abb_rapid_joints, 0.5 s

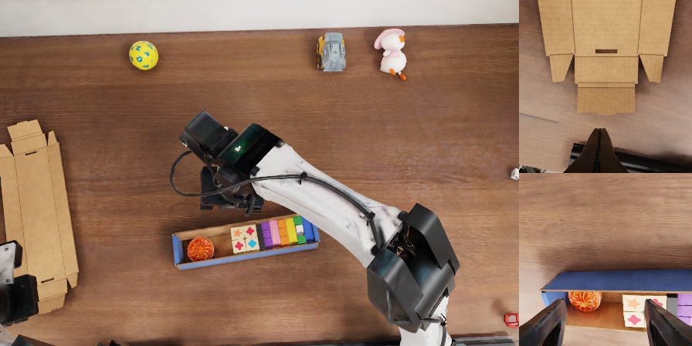R joints 48 116 99 -62 -5 49, 285 82 123, 5 22 -97, -1 -98 -22, 57. L joints 60 76 47 -57 4 45, 119 431 91, 10 3 -99, 26 -97 -1, 0. Camera 33 30 896, 37 -1 -93, -3 -100 0
T_ROB_R: MoveAbsJ [47.8,116.4,99.5,-61.9,-5.4,48.6], vmax, fine, tool0;
T_ROB_R: g_MoveTo 57.4;
T_ROB_L: MoveAbsJ [59.8,75.6,47.2,-57.1,3.9,45.4], vmax, fine, tool0;
T_ROB_L: g_MoveTo 0.0;

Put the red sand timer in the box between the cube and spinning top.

T_ROB_R: MoveAbsJ [38.5,112.1,93.5,-61.7,-4.7,43.7], vmax, fine, tool0;
T_ROB_R: g_MoveTo 57.0;
